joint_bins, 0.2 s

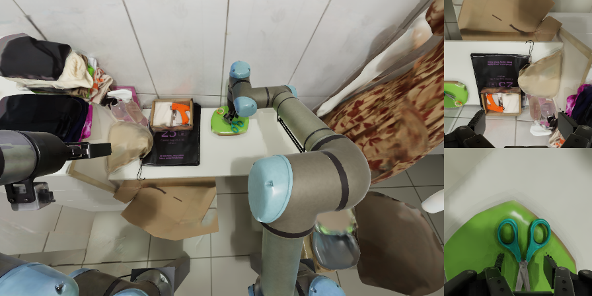R joints 95 -50 76 -116 -90 -44, 712 -75 75, 0 0 -100, -76 65 0, 51. L joints 73 -126 111 -105 -83 -15, 381 327 443, 50 -1 -87, 0 100 -2, 88. Camera 175 33 850, 44 -5 -90, -5 -100 3

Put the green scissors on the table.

128 129 128 127 128 128 150 128 128 128 128 128 128 255
